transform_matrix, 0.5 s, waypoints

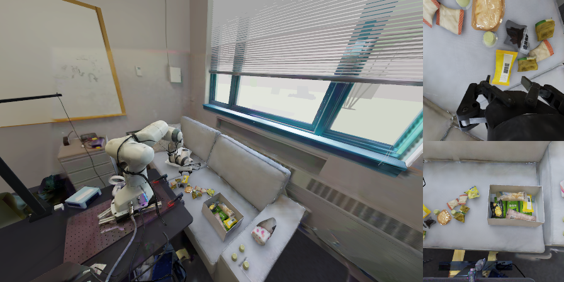R 492 298 60, -3 1 -100, -78 63 3, 82. Camera -73 -677 1075, 62 64 -45, 74 -67 6
matrix: -0.628 -0.777 -0.026 0.492 -0.778 0.628 0.009 0.298 0.010 0.026 -1.000 0.060; gripper: 0.082

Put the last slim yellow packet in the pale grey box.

matrix: -0.707 -0.707 -0.016 0.490 -0.707 0.707 0.013 0.297 0.002 0.021 -1.000 0.047; gripper: 0.075
